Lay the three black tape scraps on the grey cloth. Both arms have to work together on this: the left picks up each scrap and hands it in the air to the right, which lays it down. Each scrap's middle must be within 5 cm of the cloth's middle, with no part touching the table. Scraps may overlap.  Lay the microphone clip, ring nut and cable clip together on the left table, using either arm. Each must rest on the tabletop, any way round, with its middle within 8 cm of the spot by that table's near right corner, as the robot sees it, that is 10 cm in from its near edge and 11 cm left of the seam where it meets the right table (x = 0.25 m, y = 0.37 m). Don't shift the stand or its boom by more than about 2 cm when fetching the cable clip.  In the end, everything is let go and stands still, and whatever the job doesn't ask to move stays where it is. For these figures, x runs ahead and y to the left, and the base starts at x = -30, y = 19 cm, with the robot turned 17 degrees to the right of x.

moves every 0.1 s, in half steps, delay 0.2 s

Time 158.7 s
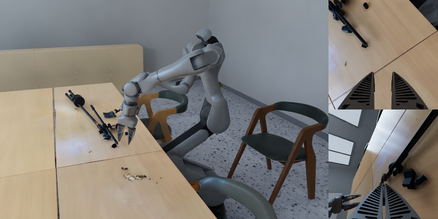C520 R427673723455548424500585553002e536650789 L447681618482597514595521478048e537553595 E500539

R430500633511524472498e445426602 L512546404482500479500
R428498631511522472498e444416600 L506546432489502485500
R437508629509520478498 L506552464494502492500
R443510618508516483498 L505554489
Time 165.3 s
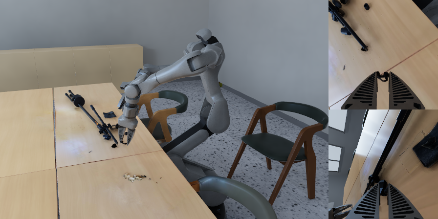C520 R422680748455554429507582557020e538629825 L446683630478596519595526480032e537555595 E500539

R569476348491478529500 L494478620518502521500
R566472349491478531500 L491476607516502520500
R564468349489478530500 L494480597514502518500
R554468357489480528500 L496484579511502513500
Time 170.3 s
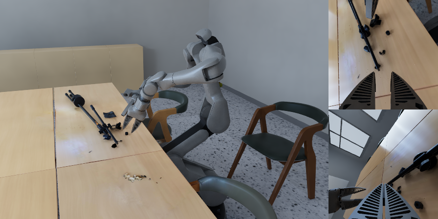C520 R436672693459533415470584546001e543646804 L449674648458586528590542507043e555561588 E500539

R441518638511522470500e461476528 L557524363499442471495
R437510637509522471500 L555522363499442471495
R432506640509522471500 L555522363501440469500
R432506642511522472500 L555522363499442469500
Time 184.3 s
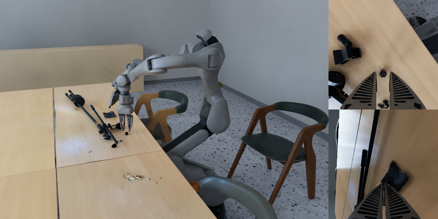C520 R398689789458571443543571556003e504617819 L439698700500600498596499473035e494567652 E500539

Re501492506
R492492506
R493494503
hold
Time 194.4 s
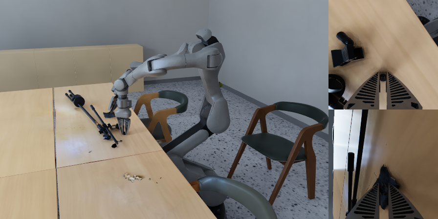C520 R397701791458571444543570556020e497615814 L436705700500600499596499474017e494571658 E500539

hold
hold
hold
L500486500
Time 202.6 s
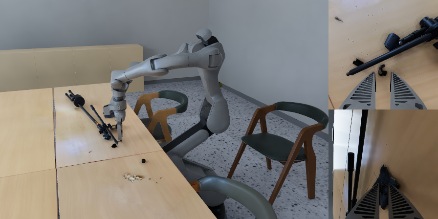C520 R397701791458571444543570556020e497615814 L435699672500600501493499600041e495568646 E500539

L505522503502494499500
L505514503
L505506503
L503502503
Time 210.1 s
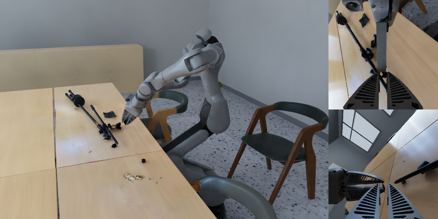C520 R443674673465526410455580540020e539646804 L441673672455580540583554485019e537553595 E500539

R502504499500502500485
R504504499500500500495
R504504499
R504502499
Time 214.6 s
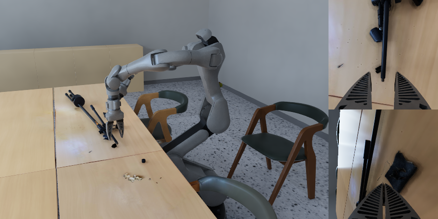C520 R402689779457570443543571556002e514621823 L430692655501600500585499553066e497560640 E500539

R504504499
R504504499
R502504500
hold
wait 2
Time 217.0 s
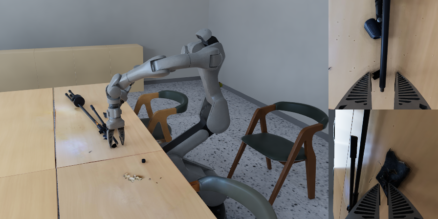C520 R402701779457570443542571556020e513623820 L430704655502600500585499552066e496568642 E500539

L499502498500500502495
L500500500500498500492
L501498502500498500492
L501498502500498500492
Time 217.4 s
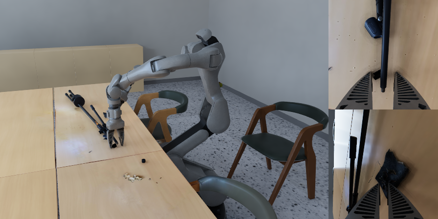C520 R402701780457571444543571556020e513623820 L430705654501600499585500552060e496568641 E500539

L501500502502500499492
L501500502502500499492
L500500502500500500492
L500500500500500500492
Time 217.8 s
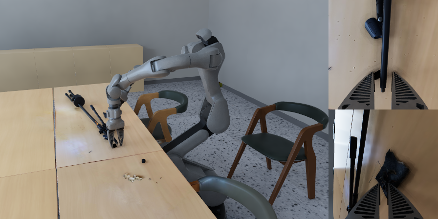C520 R402701780457571444543571556020e513623820 L430705654501600499585499553048e496569641 E500539

L502500500500500500492
L501500502500500500492
L501500502500500500492
L500500500500500500492
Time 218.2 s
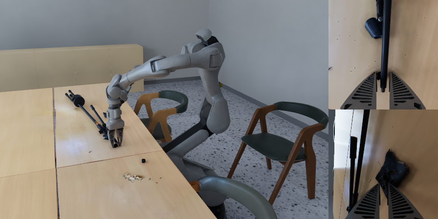C520 R402701780457571443543571556020e513623820 L430705654501600499585500553035e496569641 E500539

L500500500500500500492
L500500500500500500492
L500500500500500500495
L500500500500500500495
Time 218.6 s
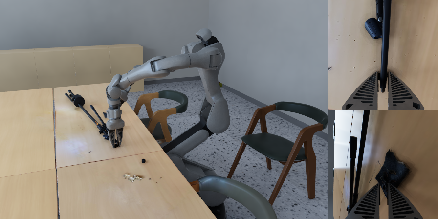C520 R402701780457571443543571556020e513623820 L430705654501600499585500553026e496569641 E500539

L500500500500500500506
hold
hold
hold
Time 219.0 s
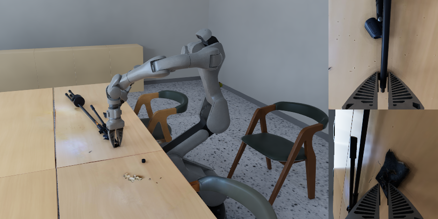C520 R402701780457571443543571556020e513623820 L430705654501600499585500553026e496568641 E500539

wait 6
R503494505 L500494498
R506486510 L503490495
R516472518 L508492485
R525462526 L509496478
R531464516505484505518 L513498472
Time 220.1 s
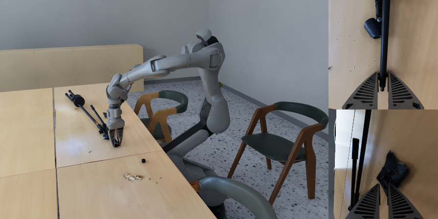C520 R402698781457570443542571556020e514622821 L431704654501600500585499552026e496568640 E500539

R533468500509468512518 L513498472
R525474471511450523510 L512498474
R519480447513436532500e452468493 L510498476
R516482430514426536500e454464495 L510498476
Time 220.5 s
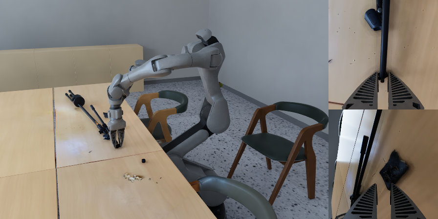C520 R408691783460570441529571564036e514618825 L433703649501600499585499553026e498566636 E500539

R515472427515418541500e456460496 L510498476
R513466427519412543500e457464492 L506474483
R514464423518408547500e456470488 L500450492
R512462421518406547500e459478484 L521446472
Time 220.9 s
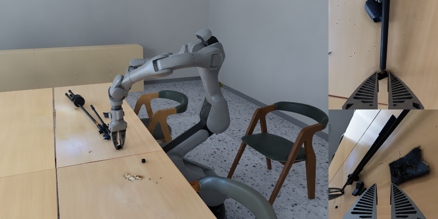C520 R412692774472569433490567574037e508614824 L436703645501600499585499553026e500564631 E500539

R510462424516414545500 L544454451
R500462428513426540500 L574472421500496500500e566474400
R503476435514430536500 L593486402e586484387
R505478435512430536500 L604496389500494502500
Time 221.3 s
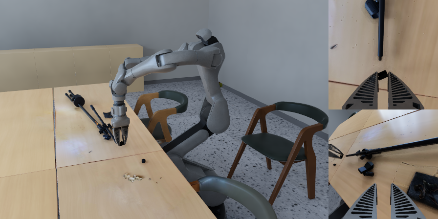C520 R416689762493573432433547557037e501611821 L442694639501600500585499552026e506557622 E500539

R505478433512430536500 L603494393500494502500
R509482436514430536500 L596490397
R509482436514430536500e466478478 L593488400501496502500
R507488444511440531500e469476483 L582494412e617510439
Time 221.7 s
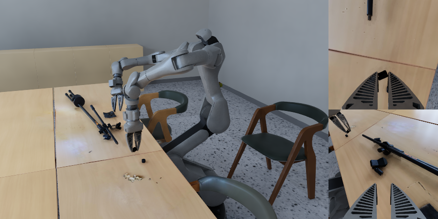C520 R417687751507579440405523519037e495610816 L464694618502600499584499555026e524555602 E500539

R496484454510450529500 L571500422e610520450
R497502470506466518500 L553526451
R502516482504480509500 L521540478
R501528496503492505500e492490498 L505542489
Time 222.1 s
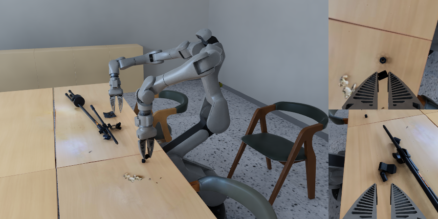C520 R419686741512585449402503482037e490607812 L481695601502600500583499556026e544556592 E500539

R498534500e496488501 L506538493
R489510504 L500526500
R491498502 L500518502
L500510500500498500518
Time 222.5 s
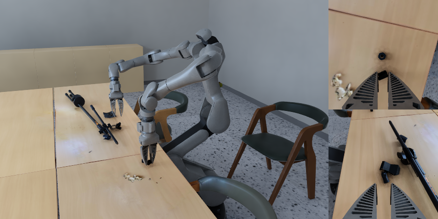C520 R419692739513586451403501476037e489606811 L483702599501600500583499556026e545559591 E500539

Re494488501 L500504500500498500518
Re494488501 L500502498500500500513
R491492502 L499500498
R498498501
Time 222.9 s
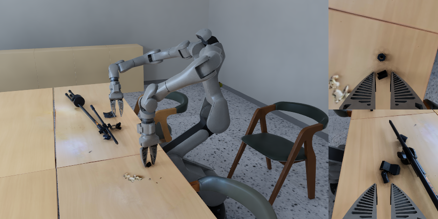C520 R420693739513586451403501475037e489606811 L483704599501600500582499557041e544560591 E500539

R500502500
R500500500
hold
hold
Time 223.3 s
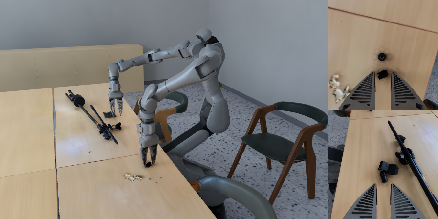C520 R418692739512587451403500476037e489605811 L483704599501600500582499557044e544560591 E500539

hold
hold
hold
hold
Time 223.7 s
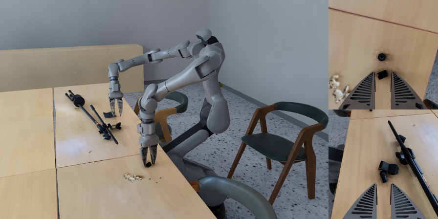C520 R418692739512587452403500476037e488605811 L483704599501600500582499557044e544560591 E500539

R502510492 L500494500
R501520486500502500500 L500486500
R502528482 L500466500
R506534483502504499500 L500452498
R508538483e497500495 L486438489
R512540484e496500493 L476430480
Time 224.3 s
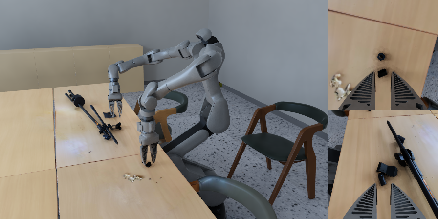C520 R418694736511586451403499476037e488606810 L483700599502600500583498556044e546559591 E500539

R500522482 L450434459500498502526
R500522482 L431440443500498502526
R505524489 L424452439498500501516
R508524494 L431462445
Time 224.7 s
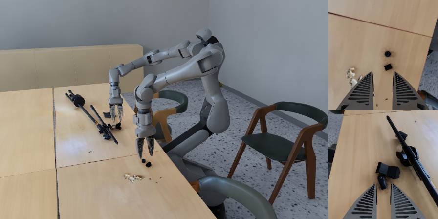C520 R419701733511587452403500478037e488607809 L477688594502600501582498557060e546554592 E500539

R507522496 L447474457
R507520496e495496497 L456480467
R506516499500500498495e494492499 L472488479
R495496497500500500495 L484492490
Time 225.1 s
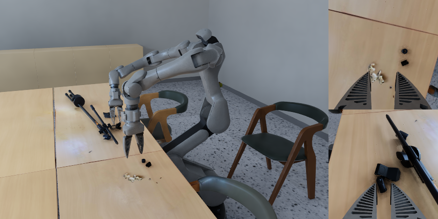C520 R420704731511587452403500478037e487608808 L464680583501600499582499557070e538551595 E500539

R494494499500500502492 L494496499
R498498500500500500492 L497498503
R500500502500500500492 L499500504
R502500500500500500492 L499500504
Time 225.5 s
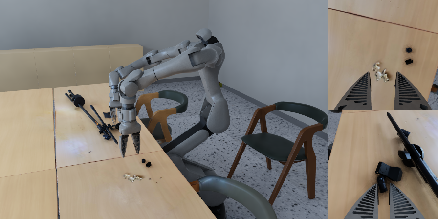C520 R420705731511587451403500478027e487607808 L461679581501600499582499557070e535551597 E500539

R502500500500500500495 L499500504
R500502500500500500492
R500502500500500500495
R500500500500500500495
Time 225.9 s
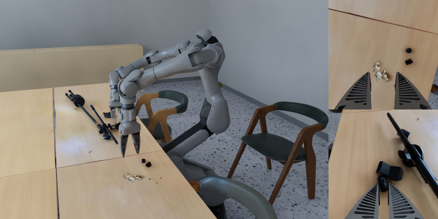C520 R420705731511587451403500477024e487607808 L461679581501600499582499557070e535551597 E500539

R500500500500500500506
hold
R504490501500500500490
R506478501
R515466508
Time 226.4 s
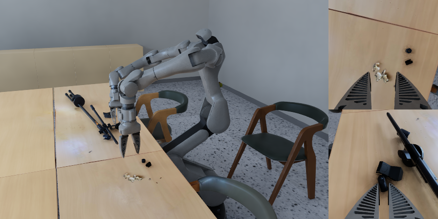C520 R420705731511587451403500477023e487606808 L461679581501600500582499557070e535551597 E500539

R522456511
R516462512
R508472510
R501484504
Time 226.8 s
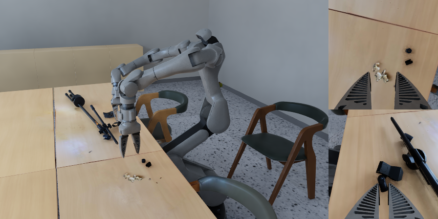C520 R424700732512587452403501477023e489604813 L461679581501600500582499557070e535551597 E500539

R498490501
R494494499
R494494499
R494494499
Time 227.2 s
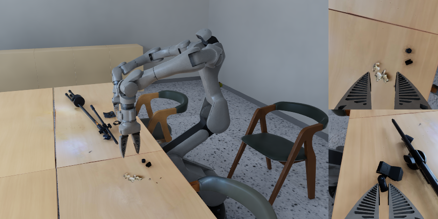C520 R426698733512587452403501477023e490603815 L461679581501600500582499557070e535551597 E500539

R494494499
R496496499
hold
hold
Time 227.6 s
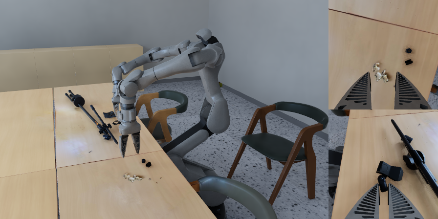C520 R425697733512587452403500477023e490602815 L461679581501600500582499557070e535551597 E500539

hold
R504498493
R508498485
R519498470
R529498455
R544498434
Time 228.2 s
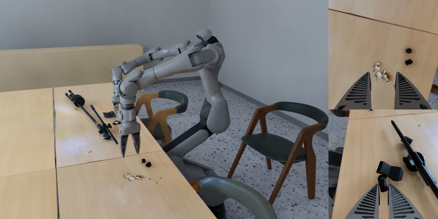C520 R426697730511587451403500478023e490602815 L461679581501600500582499557070e535551597 E500539

R554498420
R566498403
R572498394
R578500387
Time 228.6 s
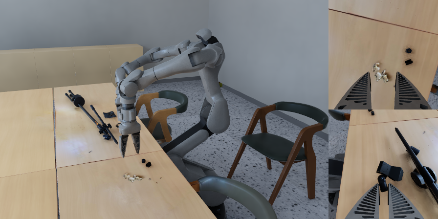C520 R434696717511587451402500478023e489603813 L461679581501600500582499557070e535551597 E500539

R580502387
R582502386e482542436
R582502386e485550425
R588510387
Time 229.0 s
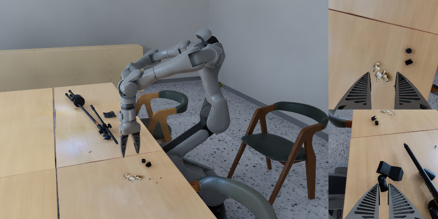C520 R447694694510587451402499479023e485606805 L461679581501600500582499557070e535551597 E500539

R588508387
R587502383
R587502383
R587502383
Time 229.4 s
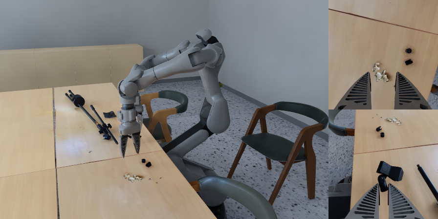C520 R461694672510587451402499479023e482614789 L461679581501600500582499557070e535551597 E500539

R587500385
R587500383
R587500383
R580506394
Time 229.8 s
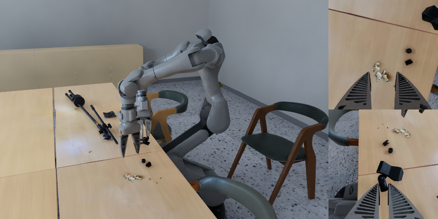C520 R475694649510587451402499478022e484620767 L461679581501600500582499557070e535551597 E500539

R571510406
R545532441
R530552470
R513550489e504504499
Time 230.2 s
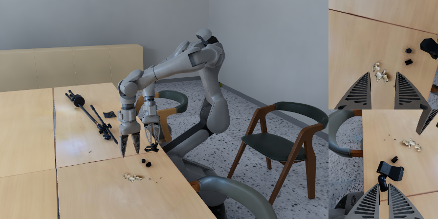C520 R487694631511587451402500478022e490623749 L461679581501600500582499557070e535551597 E500539

R508540494e497498505
R497522497
R496516499
R500512500500498500518
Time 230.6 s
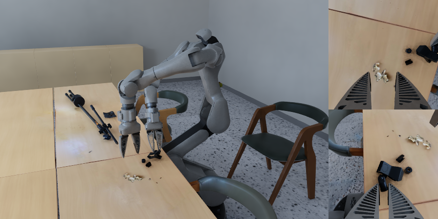C520 R492703628512587452403501478022e492624746 L461679581501600500582499557070e535551597 E500539

R502508499500498500518
R500502498500500500513
hold
hold
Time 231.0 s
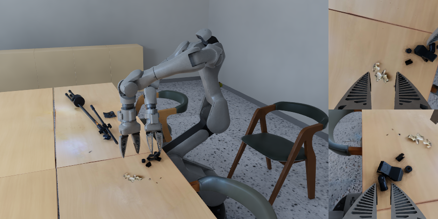C520 R491704628512587452403501478037e492624747 L461679581501600500582499557070e535551597 E500539

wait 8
R500496502
R499488506
R497472514
R493460521
R489444530498500500500e466474529
